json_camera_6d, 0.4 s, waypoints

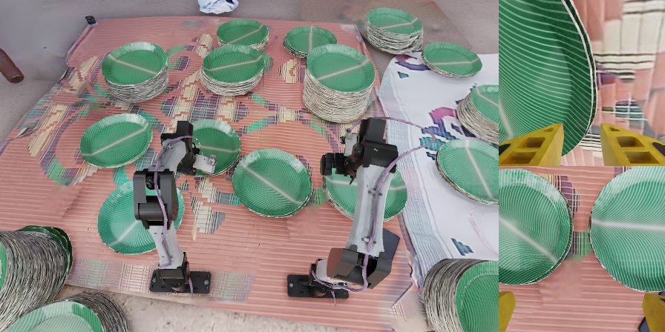R 287 9 824, 0 13 99, 100 6 -1, 94. L -224 8 1070, 2 35 94, -17 93 -34, 27. Camera 982, 0 -57 -82
{"right": {"position": [0.287, 0.009, 0.824], "rotation": [0.063, -0.990, 0.128, 0.998, 0.062, -0.012], "gripper": 0.094}, "left": {"position": [-0.224, 0.008, 1.070], "rotation": [0.985, 0.153, -0.083, -0.172, 0.925, -0.339], "gripper": 0.027}}

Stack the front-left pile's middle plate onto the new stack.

{"right": {"position": [0.286, 0.009, 0.824], "rotation": [0.063, -0.990, 0.129, 0.998, 0.062, -0.011], "gripper": 0.094}, "left": {"position": [-0.226, 0.016, 1.071], "rotation": [0.978, 0.171, -0.117, -0.201, 0.923, -0.329], "gripper": 0.028}}
